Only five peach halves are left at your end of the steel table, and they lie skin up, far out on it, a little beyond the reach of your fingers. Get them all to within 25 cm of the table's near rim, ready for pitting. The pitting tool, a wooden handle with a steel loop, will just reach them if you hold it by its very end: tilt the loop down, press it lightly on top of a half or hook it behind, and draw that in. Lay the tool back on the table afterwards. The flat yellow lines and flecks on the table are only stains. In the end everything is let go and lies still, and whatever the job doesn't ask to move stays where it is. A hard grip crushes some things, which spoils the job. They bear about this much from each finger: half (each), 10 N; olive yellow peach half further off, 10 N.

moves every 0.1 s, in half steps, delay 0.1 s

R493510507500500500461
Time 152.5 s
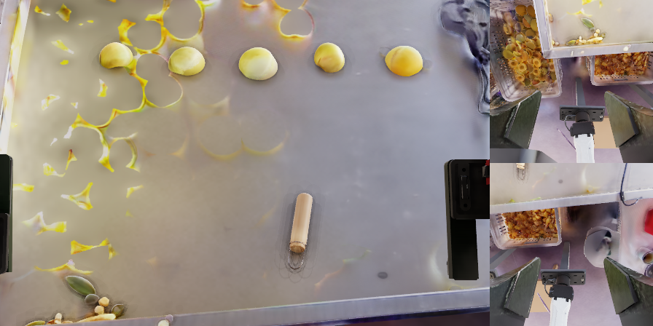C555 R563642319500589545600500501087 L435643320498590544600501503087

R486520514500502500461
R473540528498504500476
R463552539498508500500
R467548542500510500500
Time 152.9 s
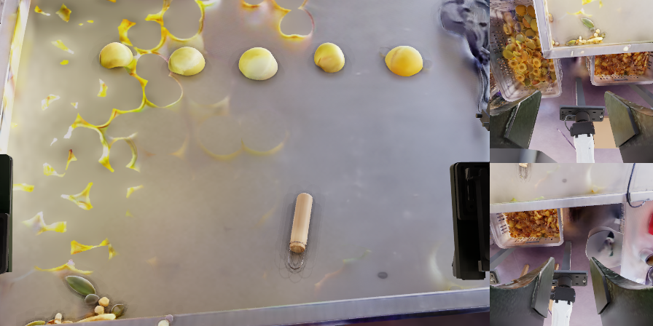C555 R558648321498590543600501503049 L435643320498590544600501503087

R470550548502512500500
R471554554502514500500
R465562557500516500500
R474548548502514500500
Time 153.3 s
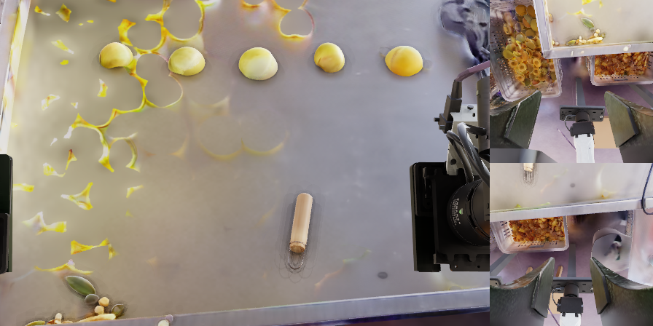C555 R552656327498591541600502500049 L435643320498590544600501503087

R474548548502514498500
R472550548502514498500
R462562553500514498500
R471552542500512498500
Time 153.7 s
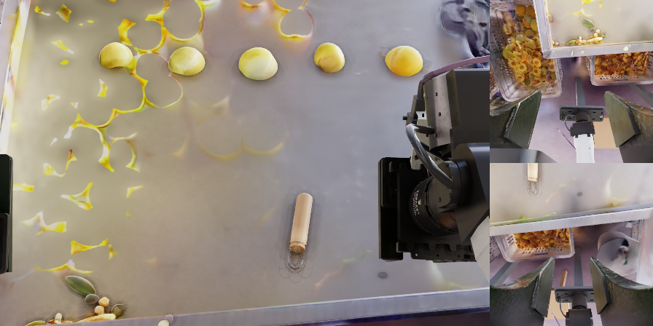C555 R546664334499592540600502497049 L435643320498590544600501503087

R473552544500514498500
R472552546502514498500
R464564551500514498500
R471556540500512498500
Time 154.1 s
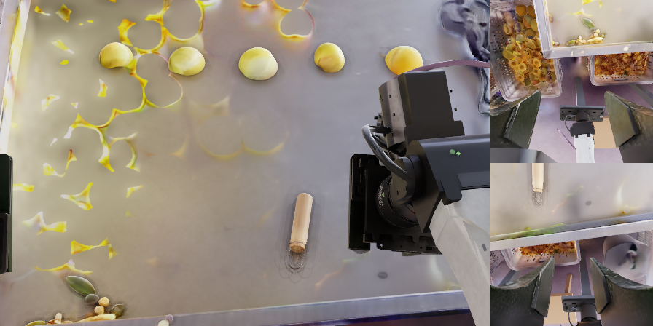C555 R541673340501592539600502494049 L435643320498590544600501503087

R473556540500512498500
R471554544500514498500
R464564551500514498500
R471554540498512498500
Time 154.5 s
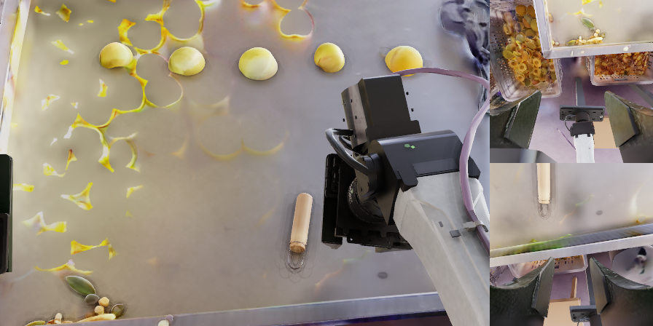C555 R536680345502593537600502491049 L435643320498590544600501503087

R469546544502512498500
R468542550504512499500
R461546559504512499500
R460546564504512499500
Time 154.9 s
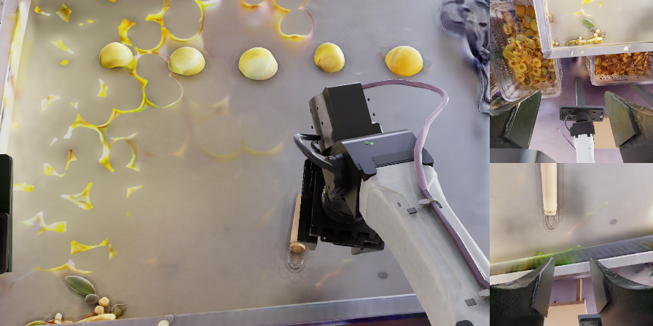C555 R530692350503594533599501488049 L435643320498590544600501503087

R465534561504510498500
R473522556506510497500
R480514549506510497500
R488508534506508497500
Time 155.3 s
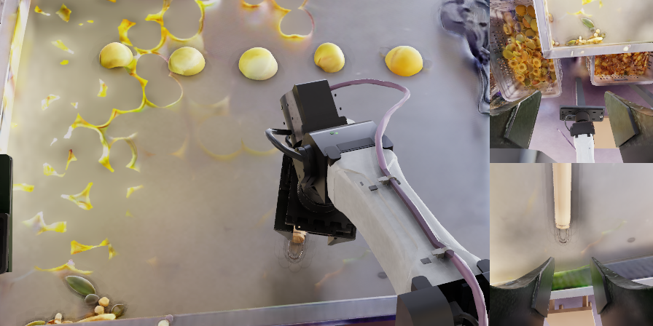C555 R526698357503594533599501485049 L435643320498590544600501503087

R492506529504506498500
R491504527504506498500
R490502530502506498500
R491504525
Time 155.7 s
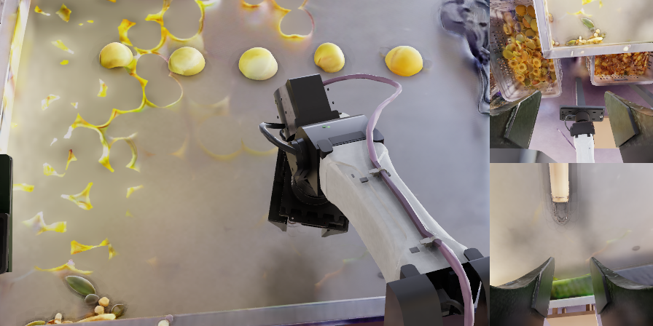C555 R524699362503594535599502484049 L435643320498590544600501503087

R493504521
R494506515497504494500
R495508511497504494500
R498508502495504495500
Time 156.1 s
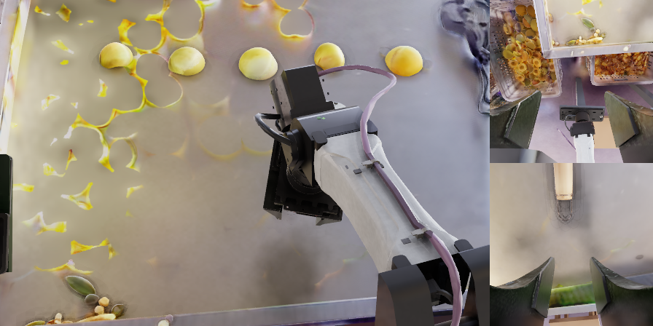C555 R522699366503593537599503483048 L435643320498590544600501503087

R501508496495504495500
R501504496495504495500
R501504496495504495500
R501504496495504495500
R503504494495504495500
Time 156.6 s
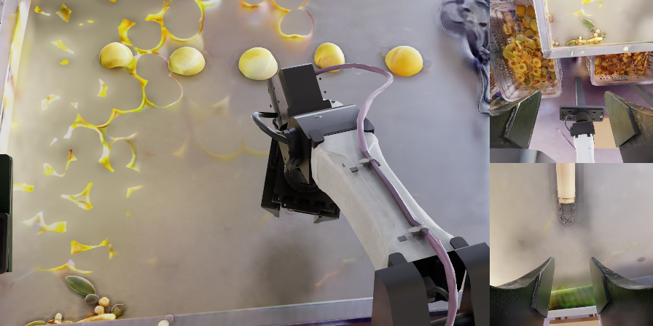C555 R522699367504593537599503483049 L435643320498590544600501503087

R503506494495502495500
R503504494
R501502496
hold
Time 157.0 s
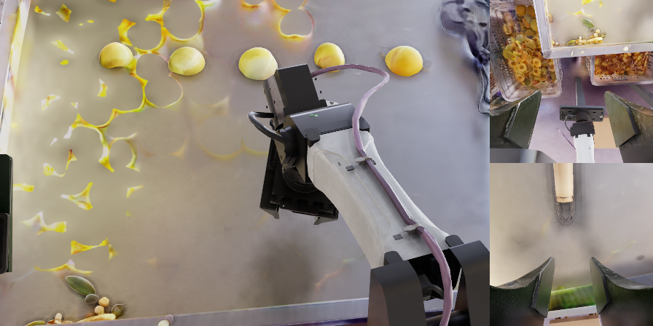C555 R522700366506594535598501482048 L435643320498590544600501503087

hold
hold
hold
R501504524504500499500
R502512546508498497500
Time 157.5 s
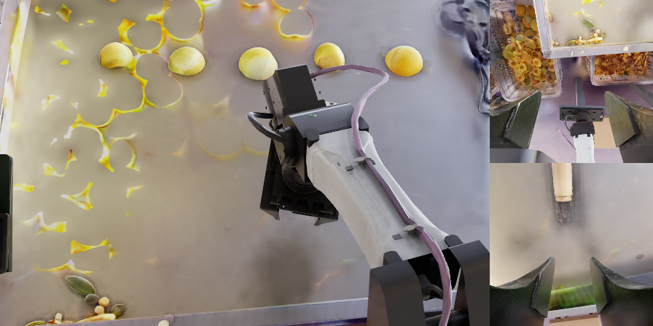C555 R522700366506594535598500482048 L435643320498590544600501503087

R503520570513496494500
R508528582517496492500
R511518567515496494500
R511514571517494494500
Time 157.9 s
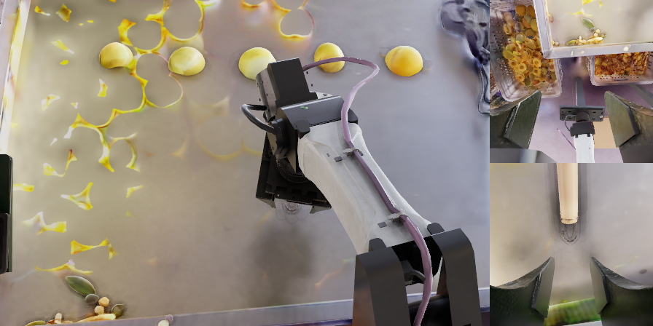C555 R521705375509592538598498482048 L435643320498590544600501503087

R511510569518494496500
R509510569518494496500
R513518559512494497500
R516518550510496497500
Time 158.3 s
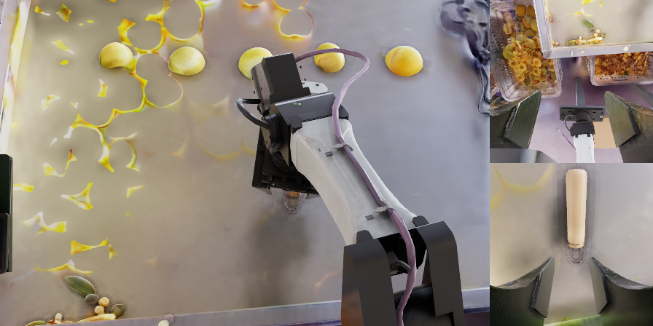C555 R520707382509590542599498484048 L435643320498590544600501503087

R518516544508496497500
R519512538508498497500
R516510534508498499500
R516510528506498499500
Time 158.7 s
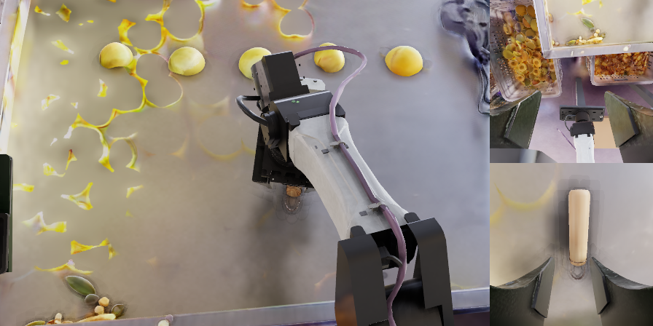C555 R521710386509590543599497484048 L435643320498590544600501503087

R516510528506498499500
R516512530506496499500
R518512528
R515508522
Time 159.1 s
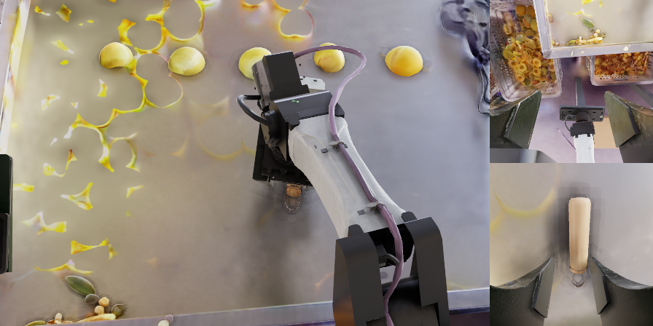C555 R521712388510590543599497484048 L435643320498590544600501503087

R515504520
R512500517
R512498517
R512500517
R512500517
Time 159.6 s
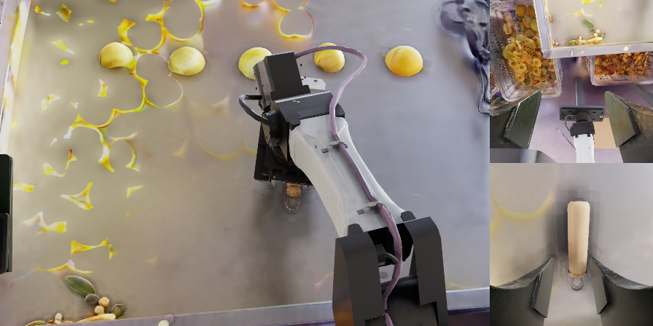C555 R522713388510590543599497484048 L435643320498590544600501503087

R510500517
R504500514
R497500508
R495500505
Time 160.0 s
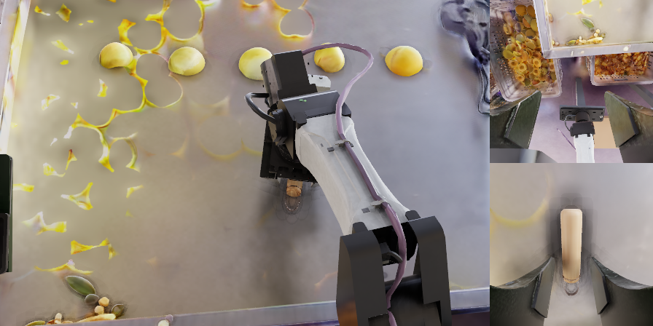C555 R524713390510589545599496485048 L435643320498590544600501503087

R494498501
R494500499
R494500497
R496500497
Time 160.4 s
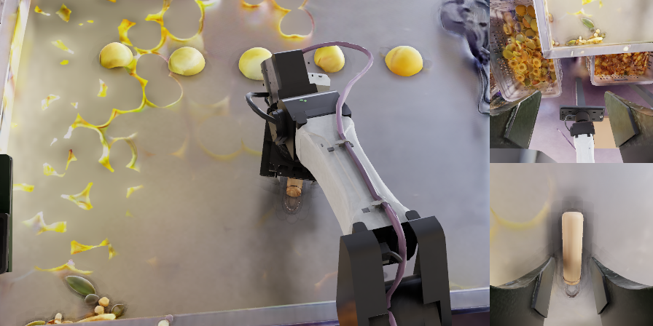C555 R524712391510588546599497485048 L435643320498590544600501503087

R496500497
hold
R498500498498500500460
R500500498498502500460
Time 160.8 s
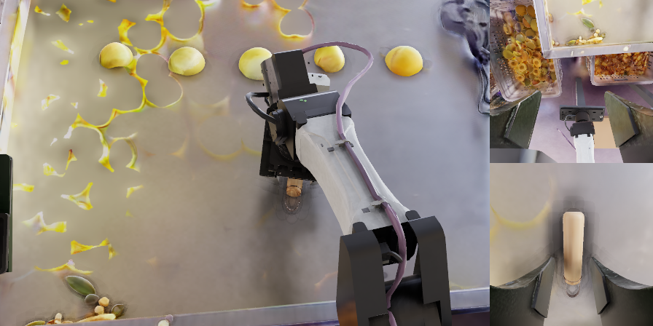C555 R524712391509588546599497486032 L435643320498590544600501503087

R502500498498502500469
R501502494498502498478
R501504494496502499478
R503502494496502499478
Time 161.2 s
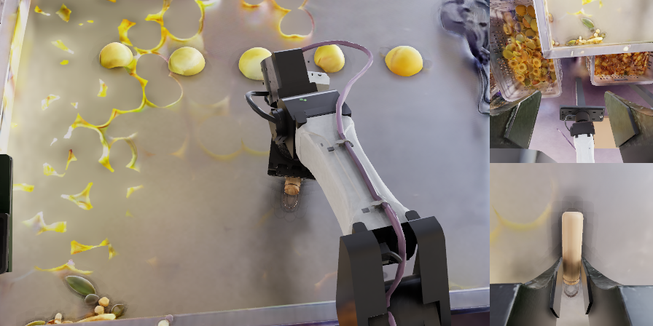C555 R523712391509588546599498486023 L435643320498590544600501503087

R505502495
R503502494
R501502496
hold
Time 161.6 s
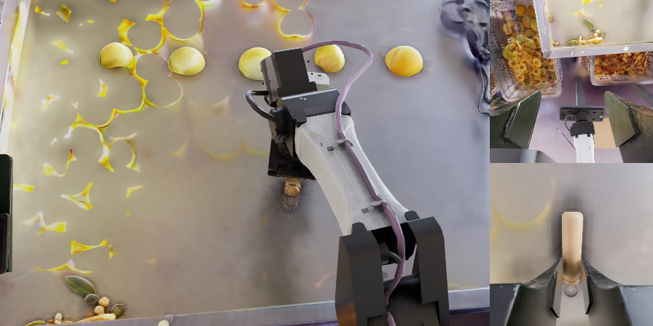C555 R523712391509589545599497486023 L435643320498590544600501503087

R502482500502500500490
R500464502506498501490
R499436496512488502490
R497406490517476504490
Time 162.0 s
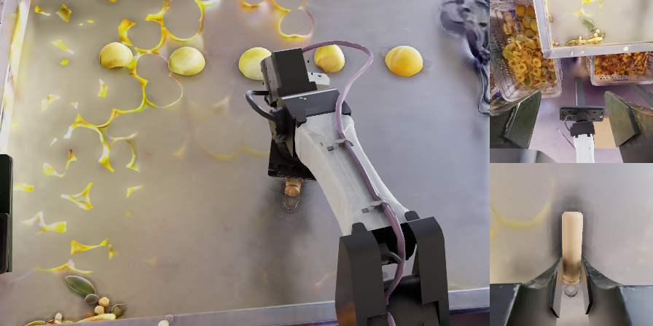C555 R524712390509589545599497486023 L435643320498590544600501503087

R500400486517462504490
R498396496523450505490
R503408508525444503490
R509426509524442501490
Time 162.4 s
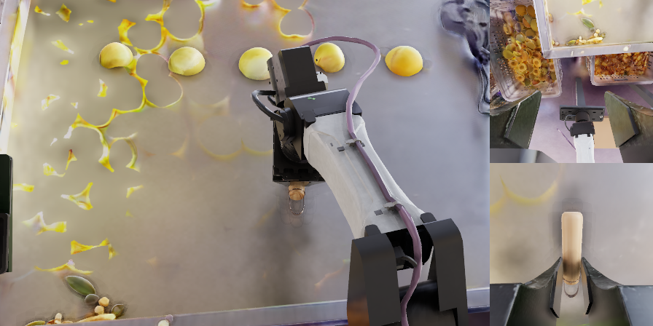C555 R524705385500589545600498503023 L435643320498590544600501503087

R509440511524440499490
R507446507522438499490
R505444509524436499490
R503440512526436499490
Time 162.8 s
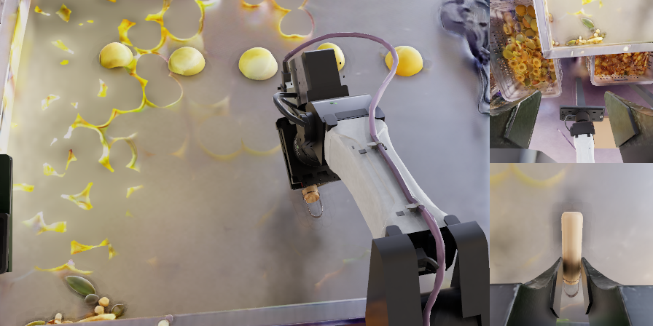C555 R527705383492589544597497525023 L435643320498590544600501503087

R505440509526434499490
R505440509526434499490
R505444507524434499490
R505446505524436499490
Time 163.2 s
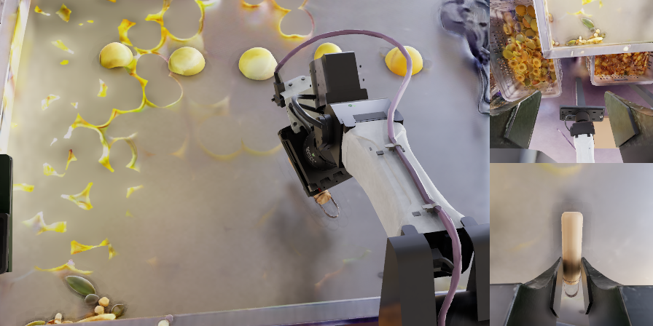C555 R530705382479588542585495553023 L435643320498590544600501503087

R506452501522436499490
R507458493520436499490
R506470487514434498490
R508482481510434499490
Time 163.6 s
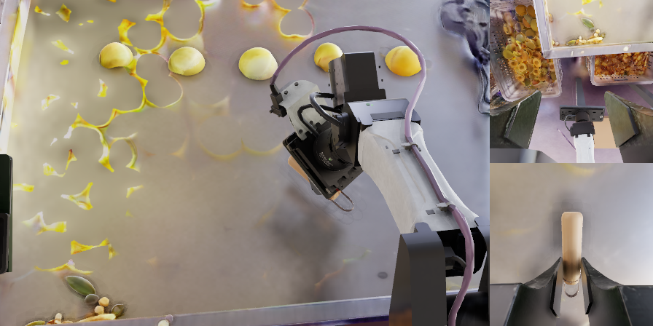C555 R533705382470587539568491573023 L435643320498590544600501503087

R505486479508434499490
R504488481508434499490
R504486485510434499490
R505488489510434501490
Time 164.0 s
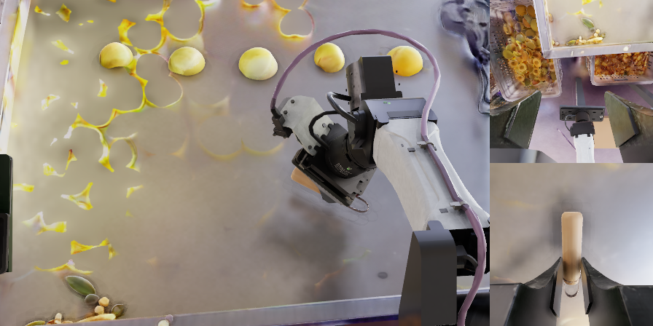C555 R535705379463588530545488589023 L435643320498590544600501503087

R504496485508436501490
R506500483504436501490
R505502479502436502490
R505502479504436501490
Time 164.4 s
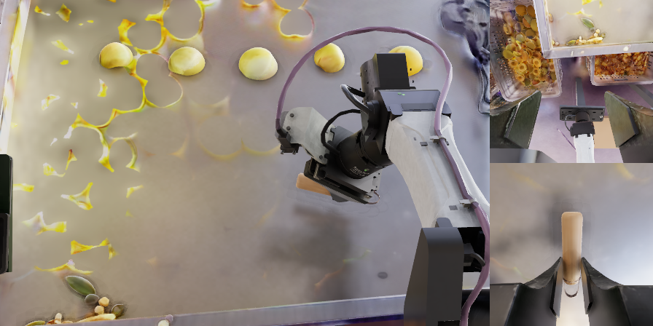C555 R538705379458588523522485596023 L435643320498590544600501503087

R505506473502436502490
R504510471500436502490
R501516476498444502490
R497520476495452505490
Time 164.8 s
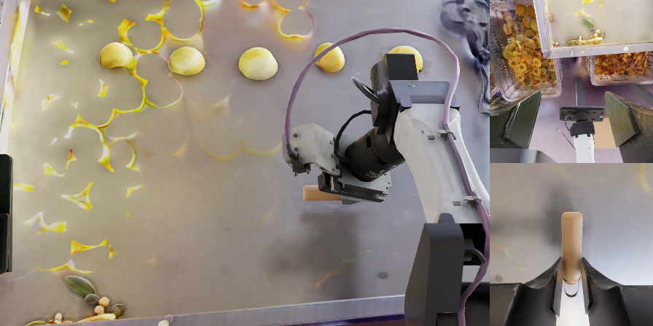C555 R540706378456589512495484599023 L435643320498590544600501503087

R495520476493462505490
R493516479493472507490
R491512479493480507490
R492510481493486507490
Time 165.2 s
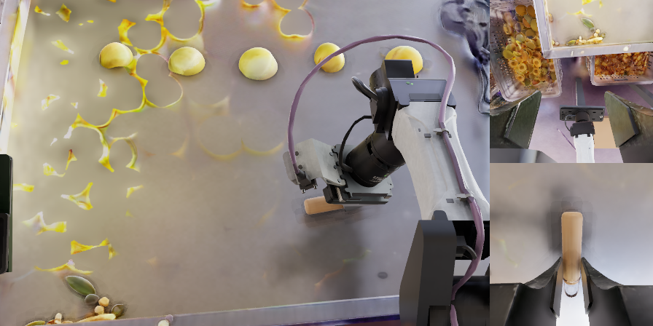C555 R541711377456590503478486597023 L435643320498590544600501503087

R492512485495488507490
R494512487495490507490
R492508487495492507490
R494506487495494507490
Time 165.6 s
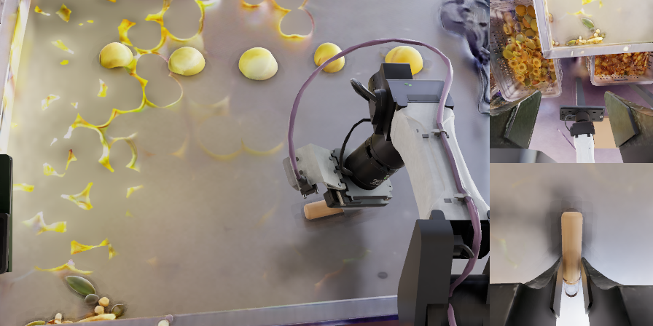C555 R541712377456590501475487596023 L435643320498590544600501503087

R494506485495494507490
R494506485495494507490
R494506485493496507490
R494506485493496507490
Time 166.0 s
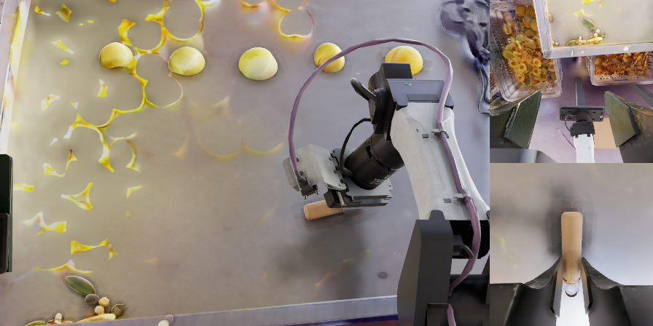C555 R540712377456590500473486595023 L435643320498590544600501503087

R495504489495498505490
R497502490
R497500494
R498500496
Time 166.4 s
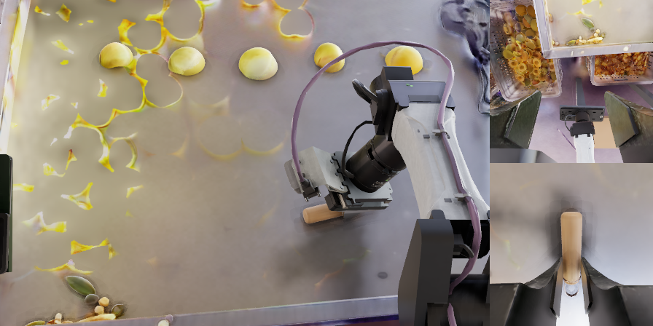C555 R540712375454589498473488595023 L435643320498590544600501503087

hold
hold
hold
R498500500500500502526 L500500500500500500461
R498500500500500502526 L500500500500500500461
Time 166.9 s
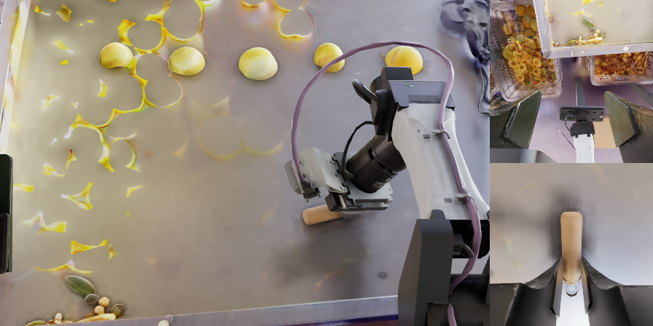C555 R540712375454589498473488596025 L435643320498590544600501503072

R498500500500500502522 L500500500500500500476
hold
hold
hold
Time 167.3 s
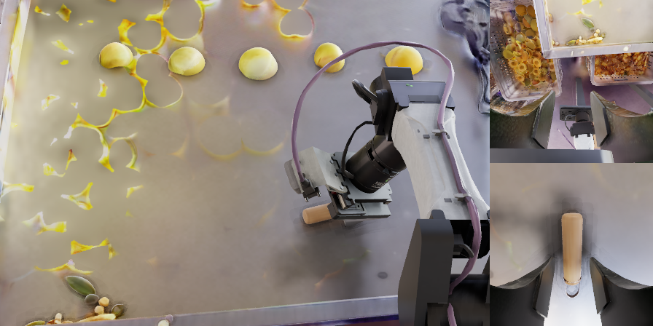C555 R540712375453588498473488596048 L435643320498590544600501503048

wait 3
R502486504504500499500
R501470506508500499500
R501440508516504500500
R501412508523506503500
R501400510527506503500
R505380522537518509500
R509374521540528515500
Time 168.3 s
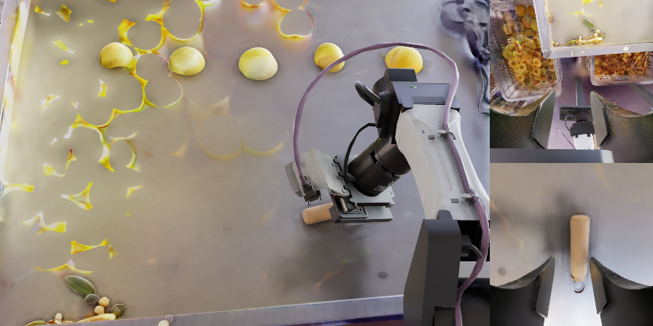C555 R539707372452588501474485595048 L435643320498590544600501503048

R512388517539540519500 L507506505502504498500
R513400525539546523500 L513510508504506498500
R511418527536548526500 L524520517507512495500
R512426531534550528500 L537520524513516492500
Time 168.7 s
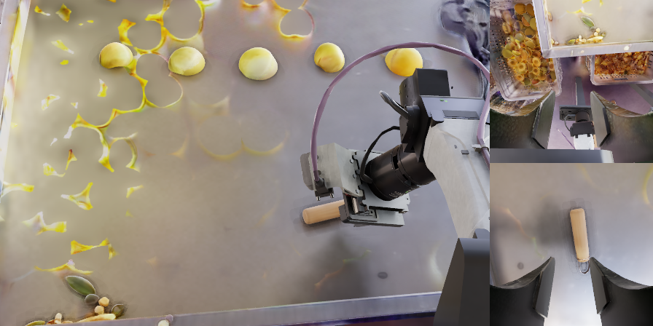C555 R542698367446582517494476597048 L436646320499591542600500502048

R512430533534548528500 L553524534521524489500
R512428535534546526500 L564524544529530486500
R509424539533538522500 L560518545529528488500
R507422539535538520500 L561518553530530486500
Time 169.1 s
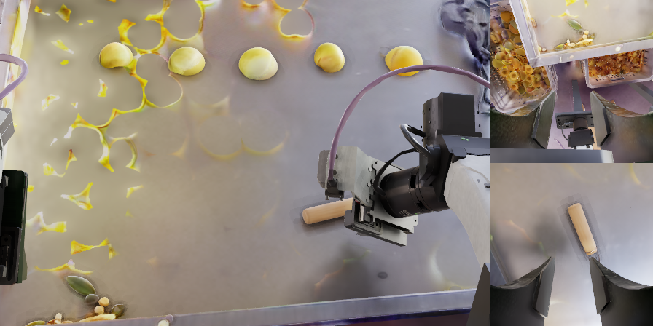C555 R544698365443576530515474595048 L442652322507589545600496493048

R508424535533538520500 L566520558532532486500
R510426531531536520500 L561518553530532486500
R514422532533536520500 L565516554532534486500
R516420532535538520500 L568514558536534483500
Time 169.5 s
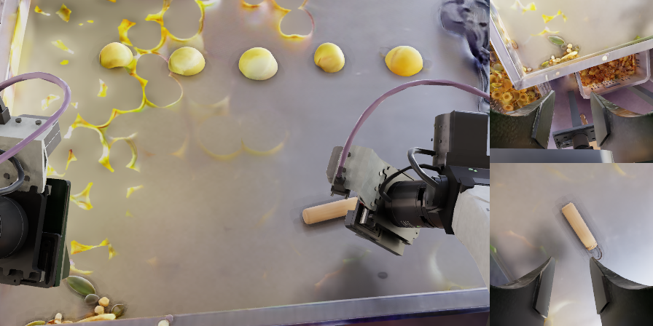C555 R545697364443569544535472589048 L452661329520584550597490478048

R514422530533534518500 L565512552534532486500
R514418532535536520500 L569512554534534484500
R516418534535538520500 L572512557536536483500
R516420530533536518500 L567510554534534484500
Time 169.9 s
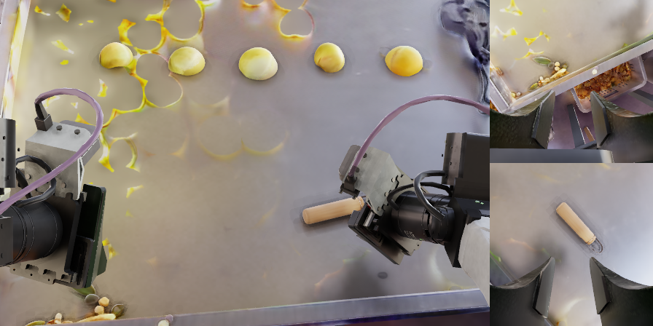C555 R546696361445563555551473582048 L461668334533577554592486464048

R520416534535538518500 L569514554534534484500
R524414533536540518500 L572518559534536484500
R526418531534540516500 L567522554530534484500
R528416533534542516500 L572528555528536484500
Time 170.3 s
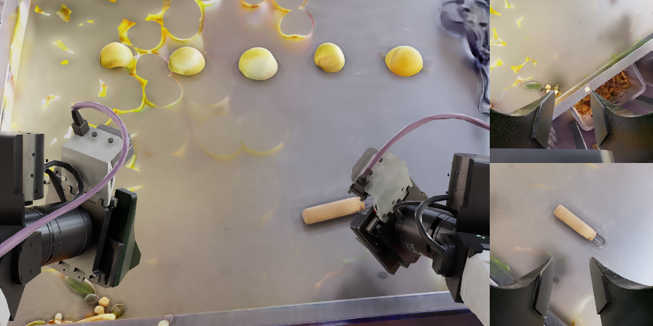C555 R546695359448557563563476574048 L468672339544570556586485451048

R530414532536544516500 L574530557530536482500
R530414532536540514500 L569526552528534484500
R530412530536542516500 L571528552530536482500
R532408532538544515500 L575526553532538482500
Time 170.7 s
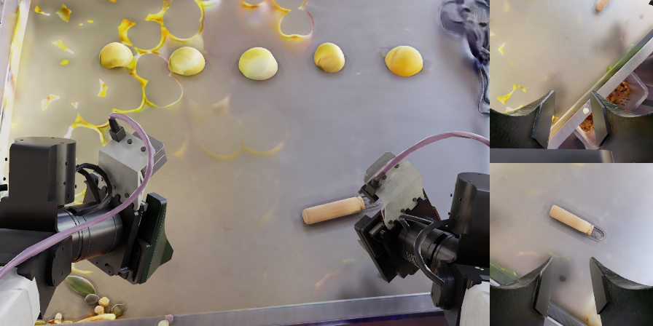C555 R547694358455551573577480561048 L478680346558561554576484437048

R532410528536542514500 L571522550530534484500
R532408528536544516500 L572526547530536482500
R532406526538546517500 L574526547532538482500
R529410525538542515500 L568524542530536482500
